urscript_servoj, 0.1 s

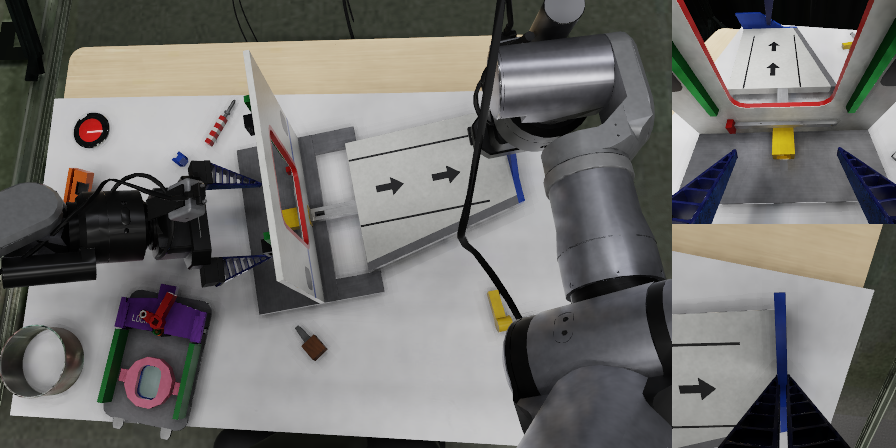R joints -40 -33 18 -55 -41 71 -96, 437 -329 46, 17 4 -98, 20 -98 0, 8. L joints -33 40 -63 -71 -44 -28 18, 328 10 68, 17 -85 -51, -98 -20 0, 101. Camera 155 -203 856, 21 13 -97, 3 -99 -13
servoj([-0.6943, -0.5761, 0.3198, -0.9553, -0.7083, 1.2428, -1.6672]) # right
rq_move(235) # right
servoj([-0.5777, 0.6957, -1.1063, -1.2453, -0.7702, -0.4852, 0.3141]) # left
rq_move(6) # left

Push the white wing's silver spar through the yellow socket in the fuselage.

servoj([-0.6916, -0.5723, 0.3229, -0.9675, -0.7037, 1.2493, -1.6560]) # right
rq_move(255) # right
